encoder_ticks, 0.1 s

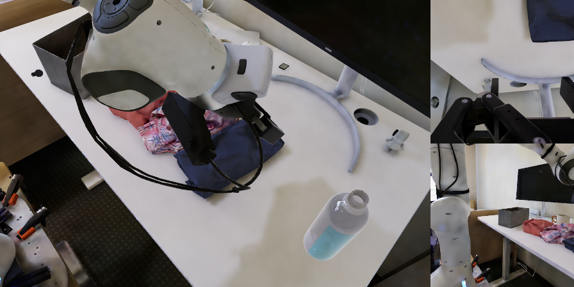R joints -22 -2 -8 -128 26 164 -34, 573 -336 183, 60 -21 -77, 29 96 -3, 71. Camera 232 -529 582, 46 44 -78, 72 -70 3
1802,2029,1952,594,2339,3915,1656,71

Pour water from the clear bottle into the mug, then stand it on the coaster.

1792,2025,1930,592,2418,3929,1570,71
